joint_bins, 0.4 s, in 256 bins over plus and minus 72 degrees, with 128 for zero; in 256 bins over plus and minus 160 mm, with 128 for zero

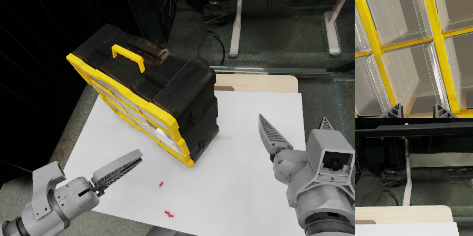R joints -69 1 1 -102 -1 -53 1, 514 -226 192, 90 1 -43, 0 -100 -2, 119. L joints 75 58 28 -100 -130 17 4, 389 128 187, 74 -61 -28, 7 -35 94, 29. Base. Camera 258 -96 640, 47 26 -85, 17 -96 -20

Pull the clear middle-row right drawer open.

128 128 128 128 128 128 128 253 125 117 128 149 117 141 113 65 128 128 128
